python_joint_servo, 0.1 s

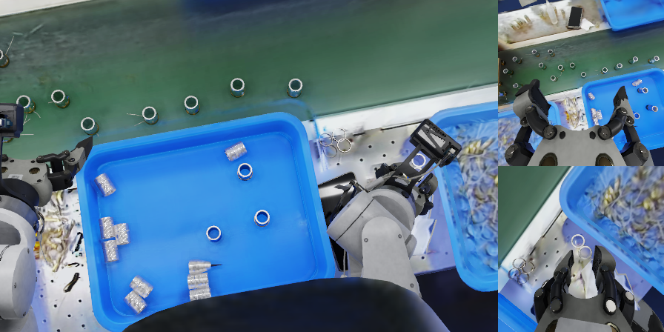R joints -94 -102 88 -104 -101 49 47, 370 -299 26, 44 -50 -74, -76 -65 0, 36. L joints 89 -83 -93 -127 78 -6 -65, 452 244 223, 80 -11 -59, -15 -99 -1, 121. Camera 185 -2 1039, 23 -3 -97, -13 -99 0
right.servo_j([-1.647, -1.773, 1.542, -1.808, -1.771, 0.856, 0.815])
right.gripper.move(0.036)
left.servo_j([1.560, -1.455, -1.622, -2.218, 1.359, -0.108, -1.128])
left.gripper.move(0.121)

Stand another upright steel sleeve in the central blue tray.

right.servo_j([-1.646, -1.771, 1.543, -1.808, -1.769, 0.855, 0.816])
right.gripper.move(0.000)
